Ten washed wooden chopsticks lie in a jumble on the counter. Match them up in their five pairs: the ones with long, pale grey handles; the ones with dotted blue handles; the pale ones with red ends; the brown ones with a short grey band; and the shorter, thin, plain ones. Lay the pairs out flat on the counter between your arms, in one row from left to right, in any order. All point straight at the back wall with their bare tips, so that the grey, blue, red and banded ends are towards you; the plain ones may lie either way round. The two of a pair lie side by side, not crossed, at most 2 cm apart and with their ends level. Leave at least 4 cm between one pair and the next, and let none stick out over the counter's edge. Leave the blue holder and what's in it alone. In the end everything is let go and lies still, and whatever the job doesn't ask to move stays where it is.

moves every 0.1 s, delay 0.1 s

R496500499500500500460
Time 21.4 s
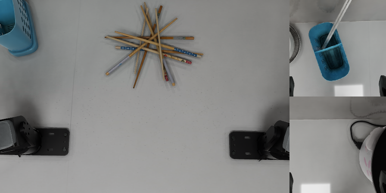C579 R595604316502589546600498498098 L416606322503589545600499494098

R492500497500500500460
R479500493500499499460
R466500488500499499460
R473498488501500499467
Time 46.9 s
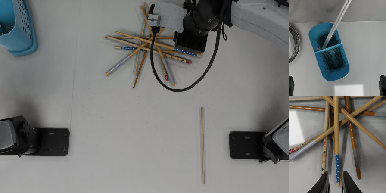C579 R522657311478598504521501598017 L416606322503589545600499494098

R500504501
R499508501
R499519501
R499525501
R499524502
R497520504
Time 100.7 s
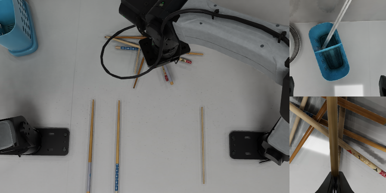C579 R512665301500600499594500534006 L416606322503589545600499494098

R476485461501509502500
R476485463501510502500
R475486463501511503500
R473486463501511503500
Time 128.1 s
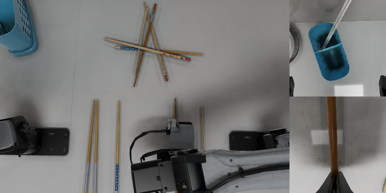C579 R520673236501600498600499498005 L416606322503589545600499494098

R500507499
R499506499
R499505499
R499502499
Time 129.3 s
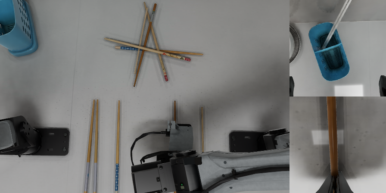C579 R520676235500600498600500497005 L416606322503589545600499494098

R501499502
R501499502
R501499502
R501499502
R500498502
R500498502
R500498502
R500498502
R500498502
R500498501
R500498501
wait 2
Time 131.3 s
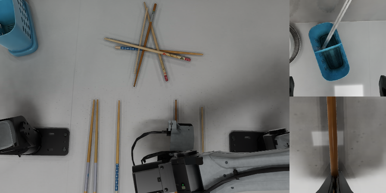C579 R521676235501600499600499497005 L416606322503589545600499494098

R499500500500500500512
R499500500500500500508
hold
hold
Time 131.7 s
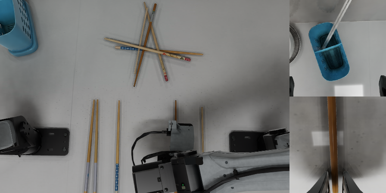C579 R521676235501600499600499497018 L416606322503589545600499494098

hold
R498498500499500501500
R496496499
R497487499
R496479499
R496469500499499502500
R497464502499497502500
R498466512499490500500
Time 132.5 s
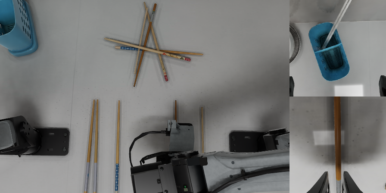C579 R519670235499600499600501497018 L416606322503589545600499494098

R498469521500483498500
R497478533500479497500
R496485539500476498500
R497492533499478498500
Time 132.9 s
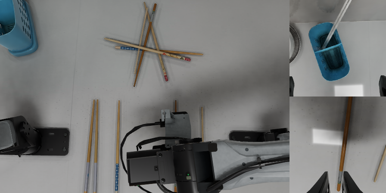C579 R517661242498600499600502509018 L416606322503589545600499494098

R495496533499477499500
R491498535499475499500
R490500534499477499500
R488501536498477499500
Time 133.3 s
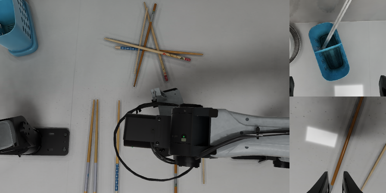C579 R517659254500600499596500527018 L416606322503589545600499494098

R488501537498475500500
R488500535498477500500
R488501536498477501500
R487501538498475500500
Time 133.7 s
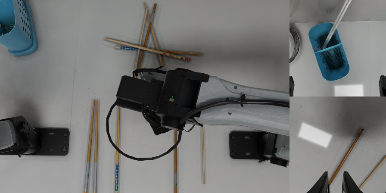C579 R515659266501600499590500544018 L416606322503589545600499494098

R488501535498478500500
R487501537498477500500
R488501538498476500500
R489502536499478501500
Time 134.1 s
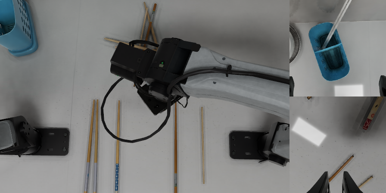C579 R512659278502600498579500561018 L416606322503589545600499494098

R490503538499478501500
R490503539499477500500
R489502537499479500500
R489503540499478500500
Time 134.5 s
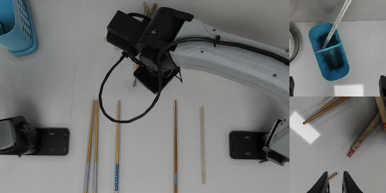C579 R509659290502600498567500574018 L416606322503589545600499494098

R491503538498477500500
R491503536498479500500
R492504532498479499500
R494505526498480499500
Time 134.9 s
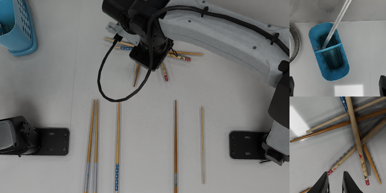C579 R506659303503600499552500586018 L416606322503589545600499494098

R495505522498482499500
R497505518497485499500
R497507515498487500500
R497509512498488500500
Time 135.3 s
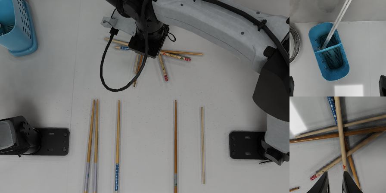C579 R505659309504600499537499593018 L416606322503589545600499494098

R498511509498490500500
R497512508498494501500
R497513506498497501500
R496513506
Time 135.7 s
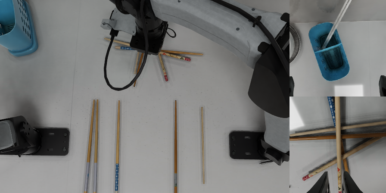C579 R505660311505600499529499596018 L416606322503589545600499494098

R496514505
R497515504
R497514504
R498513503
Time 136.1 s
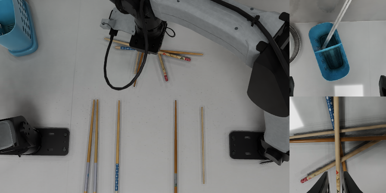C579 R505661311504600500528499596018 L416606322503589545600499494098

R499513503
R499512502
R499512502
R500512502
R500512502
R500512502
R500512502
R499512502
R499511502
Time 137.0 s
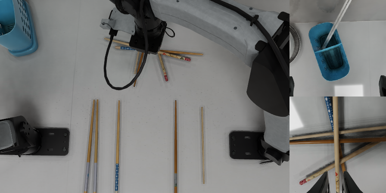C579 R505662312504600500528499596018 L416606322503589545600499494098

R499507501
R499503500
R499502500
R499502500
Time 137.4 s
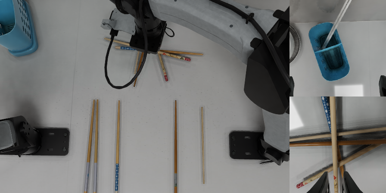C579 R505663312505600499528499596018 L416606322503589545600499494098

R499505499
R499507499
R499514499
R499517500
R498517501
R497516501
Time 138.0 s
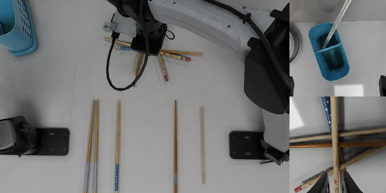C579 R505667312506600499528500596018 L416606322503589545600499494098

R497514502
R497513501
R497513501
R497512501
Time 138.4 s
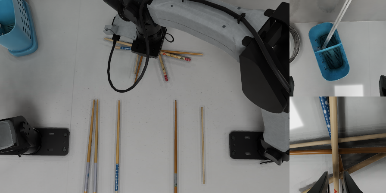C579 R505670312505600499528500596018 L416606322503589545600499494098

R498511501
R498511501
R498508500
R498506500
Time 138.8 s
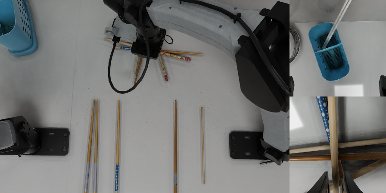C579 R505673312505600499528500596018 L416606322503589545600499494098

R499504500
R499504500
R499504499
R499504499
R500503499
R500503499
R500504499
R500503499
R500503499
R499503499
R499503499
R499503499
R499503499
R499503499
R499503500
R499502500
